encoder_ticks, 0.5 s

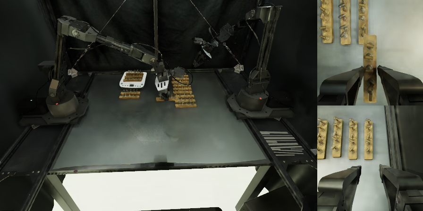R joints -77 12 22 48 54 -103, 363 -251 89, 2 64 -77, 100 -3 0, 27. L joints 1 23 2 -1 47 6, 23 -40 69, 0 -33 -94, -100 2 -1, 22. Camera -696 24 588, 79 -3 -62, -4 -100 -1
1172,2188,2304,2594,2667,874,27,2063,2313,2066,2037,2582,2120,22

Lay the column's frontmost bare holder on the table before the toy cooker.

1172,2188,2304,2594,2667,874,27,2112,2181,2293,2011,2506,2186,0
